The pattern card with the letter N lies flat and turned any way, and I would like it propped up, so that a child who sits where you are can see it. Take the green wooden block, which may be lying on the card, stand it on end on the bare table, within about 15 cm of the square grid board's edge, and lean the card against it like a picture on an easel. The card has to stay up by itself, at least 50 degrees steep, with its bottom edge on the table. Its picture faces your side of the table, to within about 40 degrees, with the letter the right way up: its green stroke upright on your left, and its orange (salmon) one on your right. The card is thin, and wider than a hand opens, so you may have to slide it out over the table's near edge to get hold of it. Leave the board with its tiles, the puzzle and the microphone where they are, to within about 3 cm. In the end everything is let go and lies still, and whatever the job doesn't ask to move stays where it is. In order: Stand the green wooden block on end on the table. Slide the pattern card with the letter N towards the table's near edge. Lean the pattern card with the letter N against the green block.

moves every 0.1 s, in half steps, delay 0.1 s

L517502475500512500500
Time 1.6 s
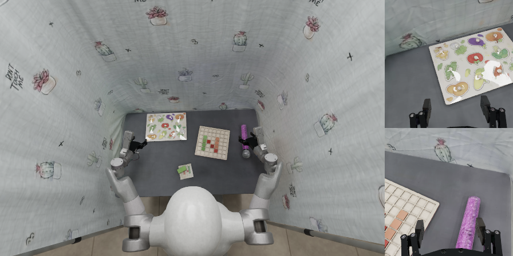C568 R578778355474558577595501531071e576772233 L417780351517560578598500478070e432773232

L535504450500524500500
L521506460498516501500
L521506460500516500500
L535502447502524499500
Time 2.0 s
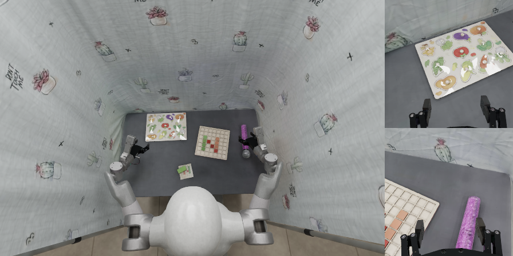C568 R578778355474558577595501531071e576772233 L423780343529559575593500464070e429772225

L528506450498518501500e464480444
L527506453498520501500e456474443
L536510441500526503500
L529508449498520501500
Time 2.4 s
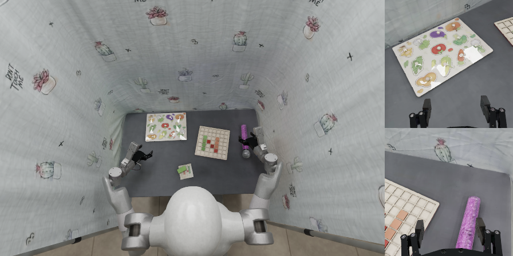C568 R578778355474558577595501531071e576772233 L431781332541559570586500449070e424768215

L529506449498520501500e466470453
L536504444500526500500e455460446
L529510449498522501500
L529508449498522501500
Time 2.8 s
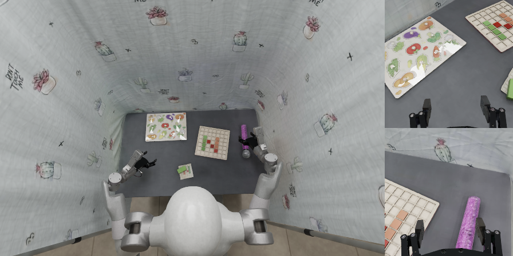C568 R578778355474558577595501531071e576772233 L437782322552559562577500436070e418762206

L538504443500526500500e467460458
L531504450500520500500e460456462
L530510446497522502500
L536506444498524501500
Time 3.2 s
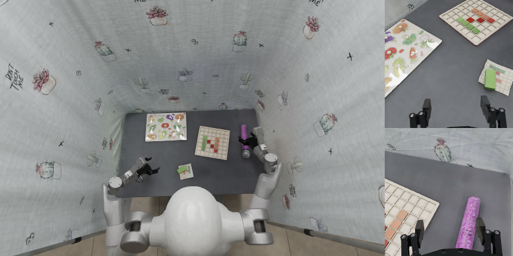C568 R578778355474558577595501531071e576772233 L444783311562559552565500424070e413755199

L532504452500522500500
L525504460500518500500e460454479
L521502467500514500500e451446481
L516508468497512502500
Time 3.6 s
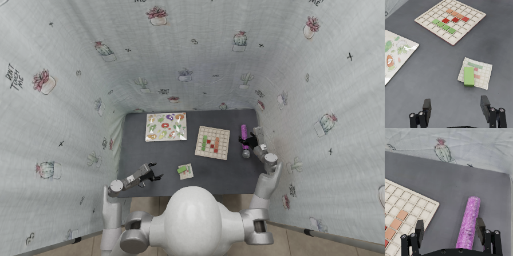C568 R578778355474558577595501531071e576772233 L450783303568558544554501416070e408749195

L515504477497510500500
L513502481499508498500e475470496
L509502486500506500500e470466497
L507504485498506501500
